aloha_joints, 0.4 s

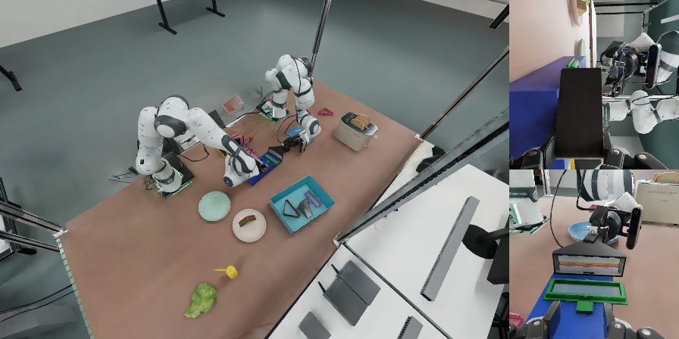R joints 53 24 -9 -129 115 126 -152, 348 11 113, -9 90 -43, 99 11 2, 43. L joints -47 42 33 -138 -102 72 82, 329 185 89, -19 -98 -6, -1 -6 100, 44. Camera 871 -572 1204, -40 38 -83, 68 73 0
[-0.818, 0.733, 0.583, -2.407, -1.776, 1.264, 1.430, 0.53, 0.923, 0.418, -0.161, -2.249, 2.000, 2.197, -2.657, 0.52]

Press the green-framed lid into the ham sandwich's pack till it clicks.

[-0.818, 0.732, 0.583, -2.407, -1.776, 1.264, 1.430, 0.05, 0.927, 0.434, -0.158, -2.236, 2.006, 2.195, -2.660, 0.52]
